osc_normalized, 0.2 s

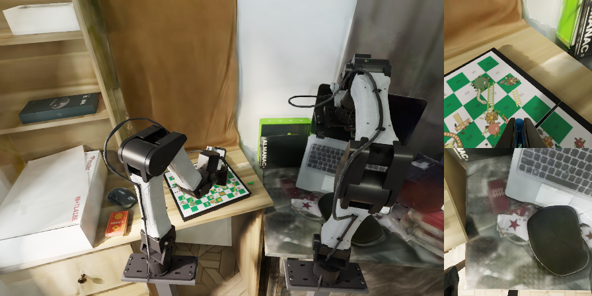R 272 -274 298, 44 0 -90, -1 -100 0, 98. L 369 86 69, 88 -18 -43, -21 -98 -2, 7. Camera -407 3 714, 82 7 -57, 7 -100 -3

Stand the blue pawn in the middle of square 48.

[0.000, 0.000, 0.000, 0.000, 0.000, 0.000, -1.00, -0.002, -0.002, -0.028, 0.000, -0.003, 0.007, 0.93]
